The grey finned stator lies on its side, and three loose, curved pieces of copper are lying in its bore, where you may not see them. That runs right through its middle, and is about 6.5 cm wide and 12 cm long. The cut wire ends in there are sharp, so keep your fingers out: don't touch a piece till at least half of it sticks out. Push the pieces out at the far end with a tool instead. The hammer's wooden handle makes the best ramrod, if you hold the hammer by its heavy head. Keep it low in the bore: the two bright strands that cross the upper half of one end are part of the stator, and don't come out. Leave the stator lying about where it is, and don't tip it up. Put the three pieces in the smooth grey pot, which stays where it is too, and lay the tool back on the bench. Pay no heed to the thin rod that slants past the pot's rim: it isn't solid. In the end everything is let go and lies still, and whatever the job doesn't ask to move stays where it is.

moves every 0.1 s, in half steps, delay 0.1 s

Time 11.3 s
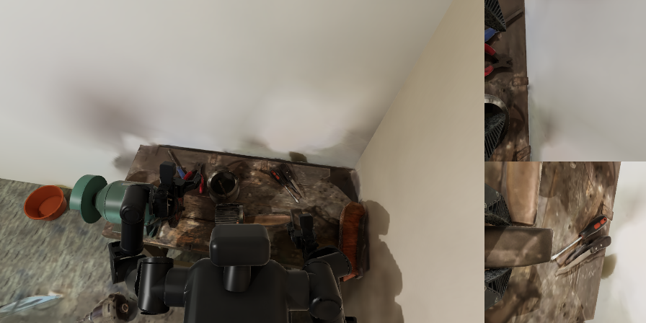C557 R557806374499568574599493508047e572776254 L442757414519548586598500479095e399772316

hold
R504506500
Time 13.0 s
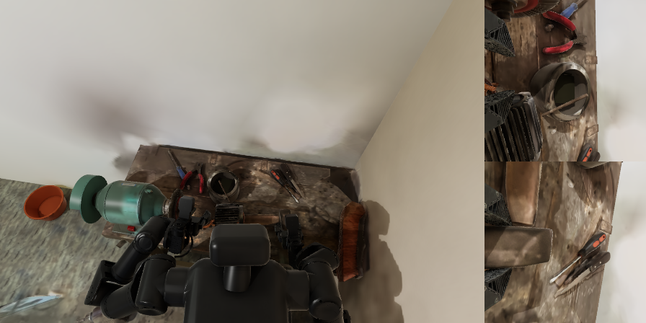C557 R543807373499568574600494507047e571778257 L454786375516571569597500477043e387768289

R464502499 L476592416480502504493
R464500499 L482570435484500501500
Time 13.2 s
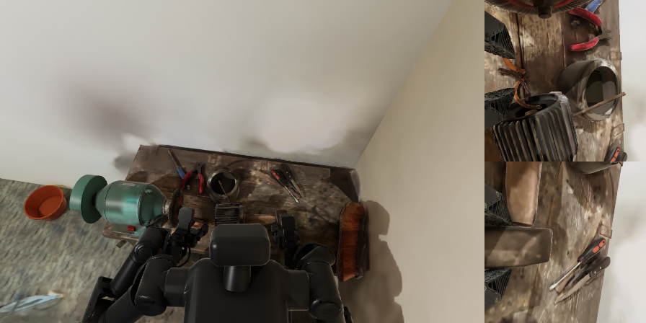C557 R539807373499568574600494507047e572779259 L451798364516577562597500475037e390769274

R476500498 L491536465492500501500e506490453
R490500499e511500509 L495512486e495488484
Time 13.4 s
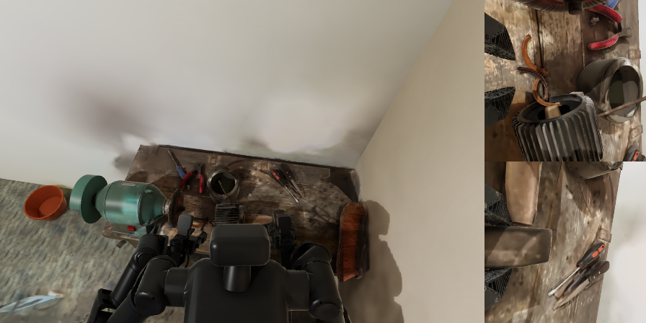C557 R537807373499568574600494507047e572779260 L450802360516579560597499475036e391769269

Re515498507
hold
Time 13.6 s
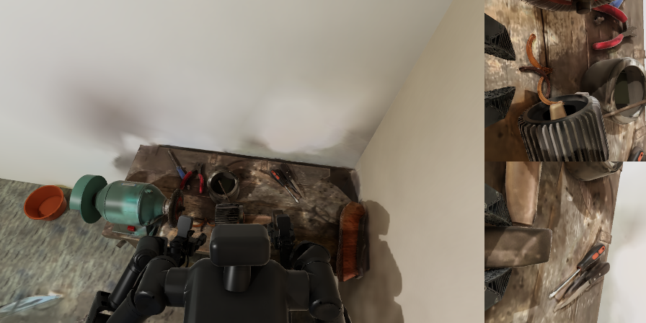C557 R536807373499568574600494507047e572779260 L450803359516579559597499475035e391768267

hold
hold
